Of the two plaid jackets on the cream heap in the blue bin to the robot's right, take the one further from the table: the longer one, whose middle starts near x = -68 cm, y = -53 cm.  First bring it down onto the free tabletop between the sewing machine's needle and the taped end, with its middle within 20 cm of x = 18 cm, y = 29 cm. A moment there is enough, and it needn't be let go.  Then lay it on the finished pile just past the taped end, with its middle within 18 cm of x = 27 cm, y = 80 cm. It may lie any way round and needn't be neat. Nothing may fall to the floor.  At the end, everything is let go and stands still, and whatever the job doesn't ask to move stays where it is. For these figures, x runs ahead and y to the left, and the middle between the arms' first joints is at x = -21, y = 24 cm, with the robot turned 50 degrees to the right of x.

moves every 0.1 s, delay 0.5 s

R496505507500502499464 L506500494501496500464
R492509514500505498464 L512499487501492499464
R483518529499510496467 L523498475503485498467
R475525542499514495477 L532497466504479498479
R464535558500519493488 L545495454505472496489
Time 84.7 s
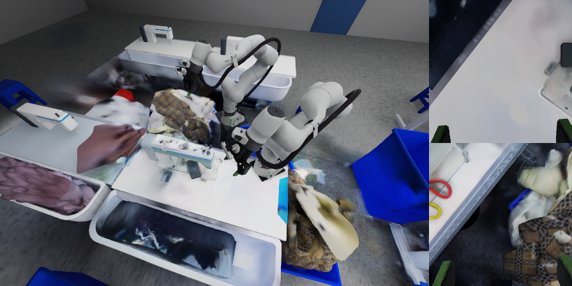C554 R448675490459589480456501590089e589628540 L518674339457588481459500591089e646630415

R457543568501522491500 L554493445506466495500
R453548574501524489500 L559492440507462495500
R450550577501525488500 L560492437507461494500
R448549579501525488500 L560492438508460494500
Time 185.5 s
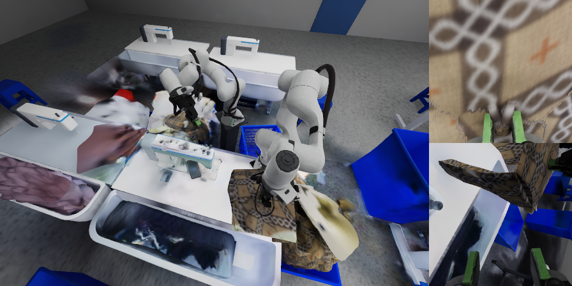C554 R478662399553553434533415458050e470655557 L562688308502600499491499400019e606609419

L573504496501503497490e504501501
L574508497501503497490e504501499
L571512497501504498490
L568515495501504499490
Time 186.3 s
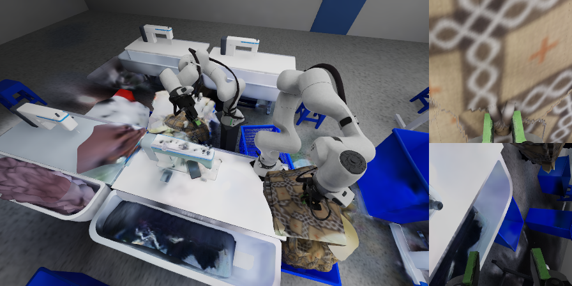C554 R478662399553553434533415458050e470655557 L608685305507600500494501400019e606612425

L562535485502503501490
L562537485503502501490
L562542486504502501490
L563544487504502500490
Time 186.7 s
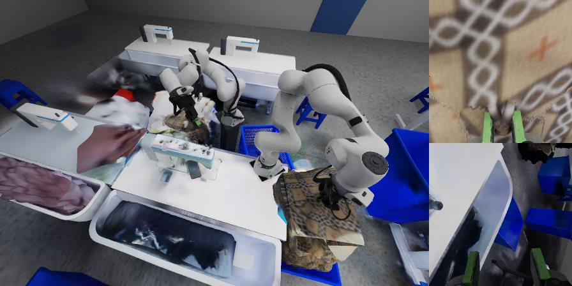C554 R478662399553553434533415458050e470655557 L628690305508600498493499400019e607612424

L563546486504503500490
L562547486503503501490
L559549485503502502490
L556550484503502503490
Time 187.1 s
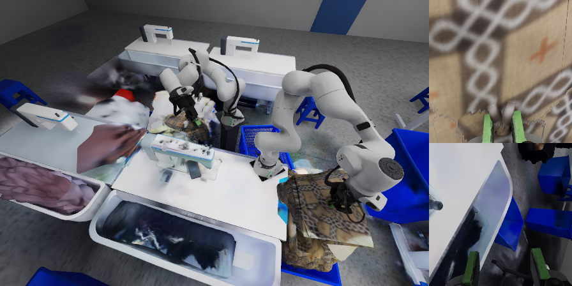C554 R478662399553553434533415458050e470655557 L644699303504600497493498400019e608609417

L553553483503501504490
L551556484504501504490
L548551485505502502490
L547545487505502499490
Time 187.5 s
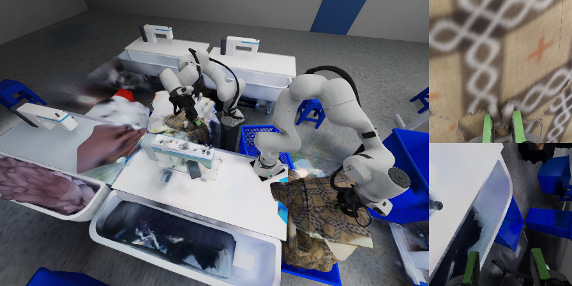C554 R478662399553553434533415458050e470655557 L659714302501600498492498400019e610606404

L543537488506503498490
L539533489505503498490
L531521492504503498490
L523511494503502499490
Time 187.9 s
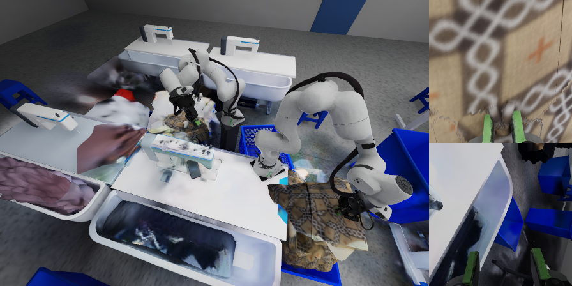C554 R478662399553553434533415458050e470655557 L668732301487599497493496400019e608605378

L517503494
L514500495
L512500496
L511501496
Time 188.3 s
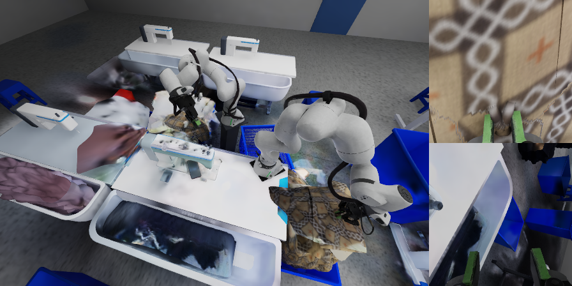C554 R478662399553553434533415458050e470655557 L675741299487599501492500400018e603608358

L509502497
L507502498
L504502499
L502501500
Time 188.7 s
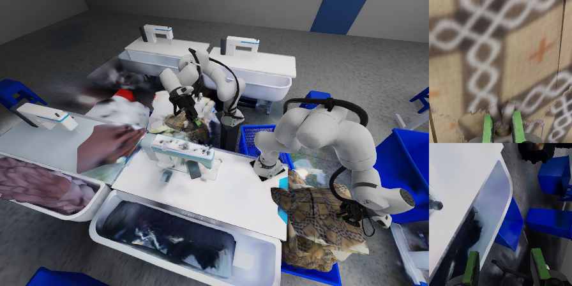C554 R478662400553553434533415458050e470655557 L676741298487599501492500400018e603610353

hold
hold
hold
hold
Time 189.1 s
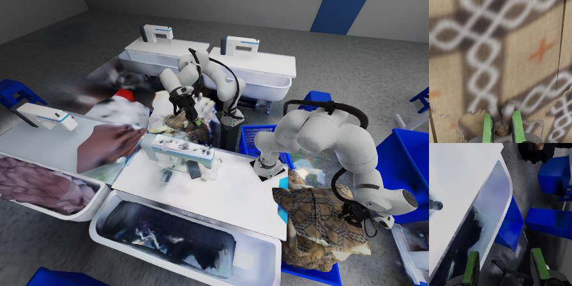C554 R478662399553553434533415458050e470655557 L678741298488599502491501400018e602611351

hold
hold
hold
hold
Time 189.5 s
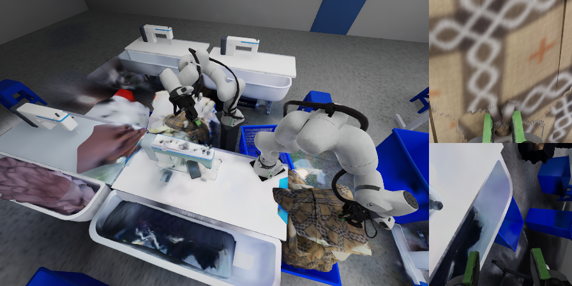C554 R478662400553553434533415458050e470655557 L679742298488599503490501400019e602611350

L499499500499500500527
L499499500499500500527
L499499500499500500527
L498499499499500500517
L498499499499500500507
L498499499
L498499499
L498499499
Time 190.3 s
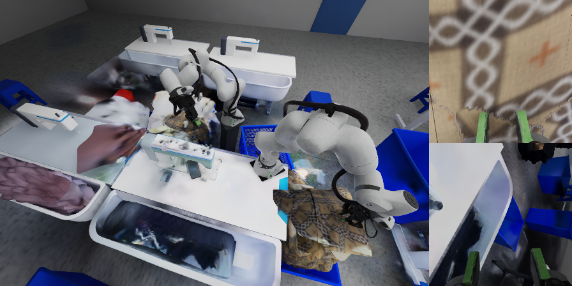C554 R478662400553553434533415458050e470655557 L679742298488599503491501400042e602611350

L498499499
hold
hold
hold
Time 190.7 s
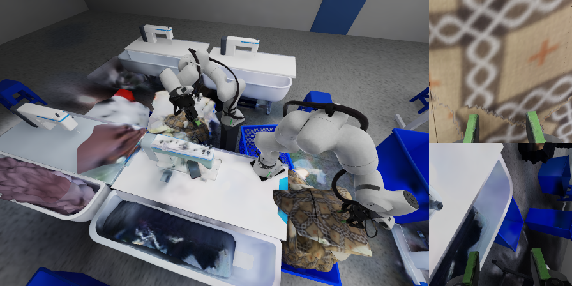C554 R478662400553553434533415458050e470655557 L679742298488599502491501400045e602611350

hold
L501490500501501500510
L503479500501500500510
L502455501501500497508
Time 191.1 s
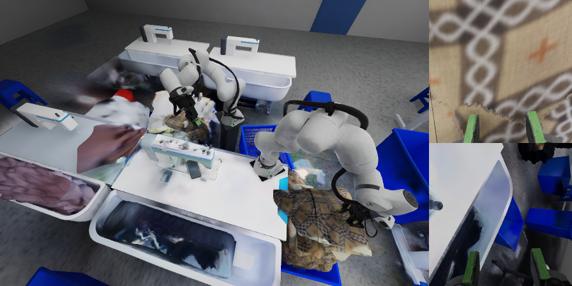C554 R478662400553553434533415458050e470655557 L679741298488599501491500400045e602611351

L499435503501500495500
L494420502500499495500
L489414503498498496500
L488420504497497498500
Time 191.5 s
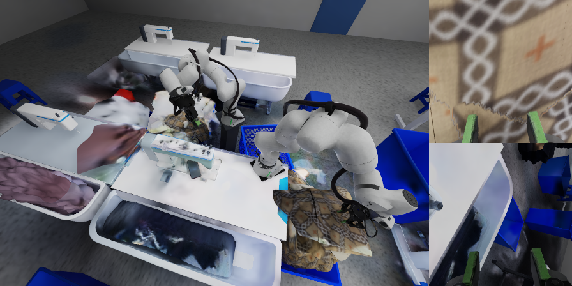C554 R478662400553553434533415458050e470655557 L678740297488599501490500400055e603610354

L491427506497497498500
L494441507498497498500
L498453508500497497500
L502470508502497497500
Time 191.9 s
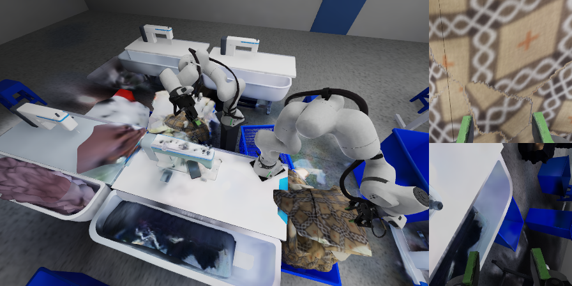C554 R478662400553553434533415458050e470655557 L679722297497600504488503401055e605605370

L504483508504497497500
L506491508505497497500
L507494508506497497500
L508494508506497497500
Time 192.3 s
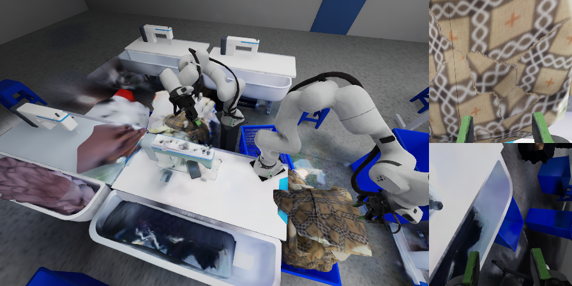C554 R478662400553553434533415458050e470655557 L675703296497600497488496401055e612604392

L508495509506497497500
L508495507505497497500
L507496504503498498500
L505498501
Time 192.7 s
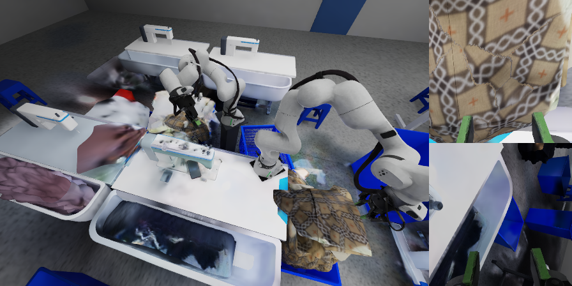C554 R478662400553553434533415458050e470655557 L674701296497600496488496401055e613605396

L503500500
hold
hold
hold
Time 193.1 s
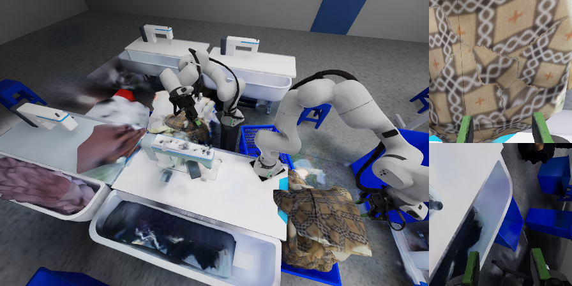C554 R478662400553553434533415458050e470655557 L676700298499600500490499400055e612605396

hold
hold
hold
hold
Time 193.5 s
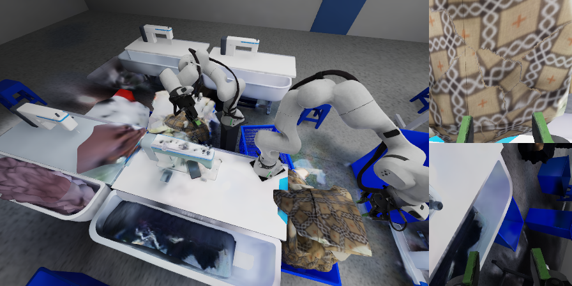C554 R478662400553553434533415458050e470655557 L677700298500600501491501400055e612604395

hold
hold
hold
hold
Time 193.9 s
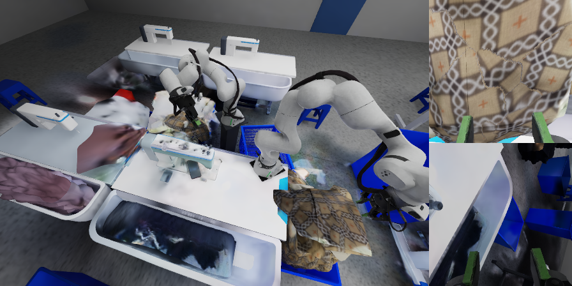C554 R478662400553553434533415458050e470655557 L677700298500600501491501400055e612604394

hold
hold
hold
hold
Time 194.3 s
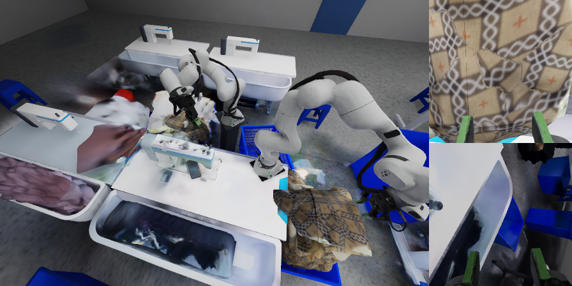C554 R478662400553553434533415458050e470655557 L677700298500600501491501400055e612604394

hold
hold
hold
hold
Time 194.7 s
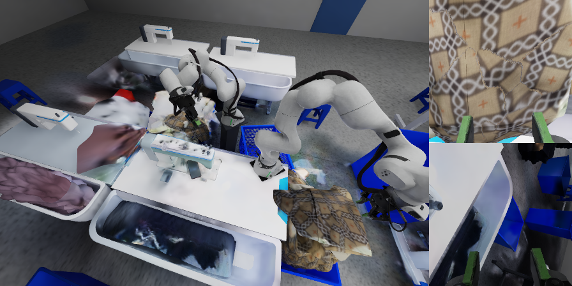C554 R478662400553553434533415458050e470655557 L677700298500600501491501400055e612604394

done
